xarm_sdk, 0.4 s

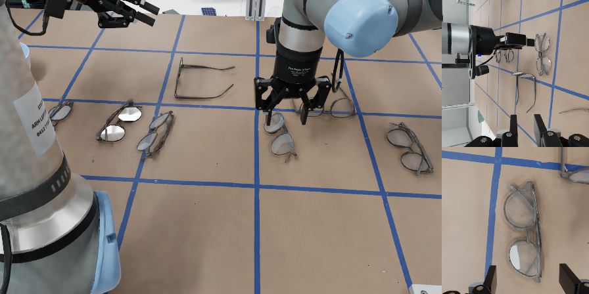R 425 -52 81, -1 0 -100, 12 -99 -1, 66. L 527 222 244, 1 -89 -45, -7 45 -89, 20. Camera -134 47 572, 69 4 -72, 6 -100 1
right.set_servo_cartesian([424.8, -52.0, 81.0, -179.7, 0.3, 6.7])
right.set_gripper_position(643)
left.set_servo_cartesian([526.7, 222.5, 243.8, -117.0, -3.2, -177.9])
left.set_gripper_position(190)

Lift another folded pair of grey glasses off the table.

right.set_servo_cartesian([421.7, -49.7, 81.8, -179.7, 0.2, 9.3])
right.set_gripper_position(639)
left.set_servo_cartesian([526.6, 222.3, 244.0, -117.0, -3.3, -177.9])
left.set_gripper_position(189)
